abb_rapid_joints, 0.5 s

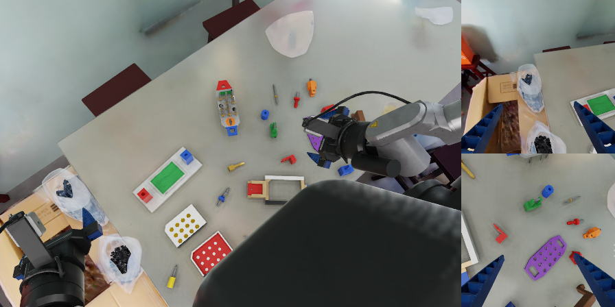R joints 27 -104 28 -132 10 35 -20, 253 -412 115, 53 -6 -85, 46 -82 35, 101. L joints -5 9 5 -137 -163 -80 -87, 437 217 239, 80 -12 -58, -15 -99 0, 101. Camera 142 -1 886, 28 -23 -93, -64 -76 0
T_ROB_R: MoveAbsJ [26.6,-103.9,27.6,-132.4,10.3,35.3,-20.4], vmax, fine, tool0;
T_ROB_R: g_MoveTo 101.0;
T_ROB_L: MoveAbsJ [-4.7,9.4,5.3,-136.9,-163.2,-79.7,-87.5], vmax, fine, tool0;
T_ROB_L: g_MoveTo 101.0;

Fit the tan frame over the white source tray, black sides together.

T_ROB_R: MoveAbsJ [-9.4,-81.8,43.2,-133.5,-39.2,63.6,-70.5], vmax, fine, tool0;
